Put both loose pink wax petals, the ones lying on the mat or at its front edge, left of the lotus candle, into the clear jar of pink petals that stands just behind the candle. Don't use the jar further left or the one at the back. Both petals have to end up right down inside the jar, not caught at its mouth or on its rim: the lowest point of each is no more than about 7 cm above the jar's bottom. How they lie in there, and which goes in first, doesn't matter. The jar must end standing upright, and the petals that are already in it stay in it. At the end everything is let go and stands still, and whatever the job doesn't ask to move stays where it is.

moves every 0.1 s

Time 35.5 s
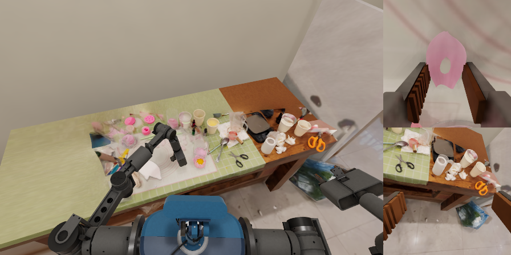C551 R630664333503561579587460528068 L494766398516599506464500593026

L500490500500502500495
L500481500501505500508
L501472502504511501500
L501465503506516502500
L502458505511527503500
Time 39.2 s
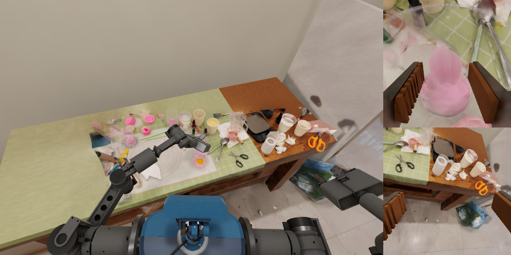C551 R630664333503561579587460528068 L525741416536576554583499445035

hold
hold
hold
hold
hold
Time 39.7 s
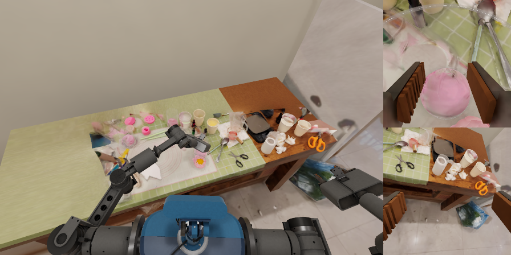C551 R630664333503561579587460528068 L525741416536576554583499445034

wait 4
L498492497
L496484494
L493478491
L491474488
L489471486
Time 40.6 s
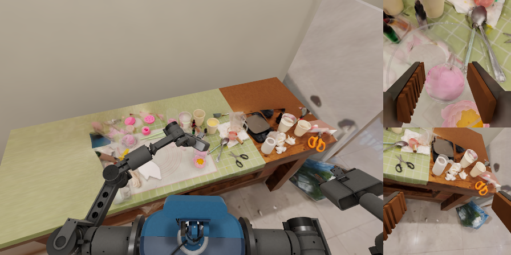C551 R630664333503561579587460528068 L522731411536576553583499444034

L488471484
L489475485
L491479487
L492484490500500500534
L495488493500500500534
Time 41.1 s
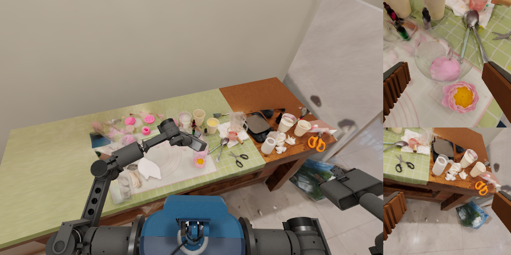C551 R630664333503561579587460528068 L517720404536576553583499444063

L497494497500500500509
hold
hold
hold
hold
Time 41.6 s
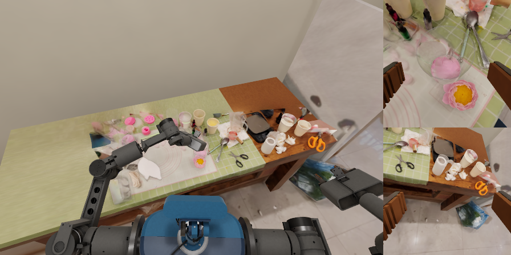C551 R630664333503561579587460528068 L517719404536576553583499444068

hold
hold
hold
hold
hold
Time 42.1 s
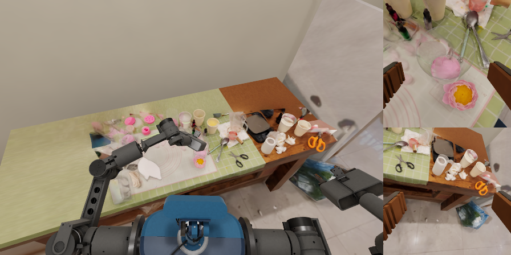C551 R630664333503561579587460528068 L517719404536576553583499444068

hold
hold
hold
hold
hold
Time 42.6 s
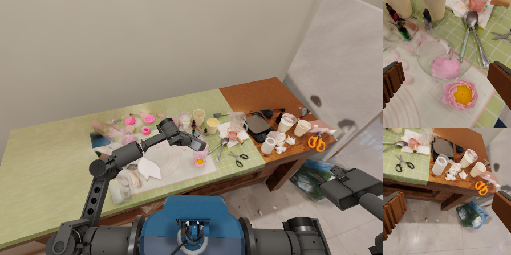C551 R630664333503561579587460528068 L517719404536576553583499444068

done
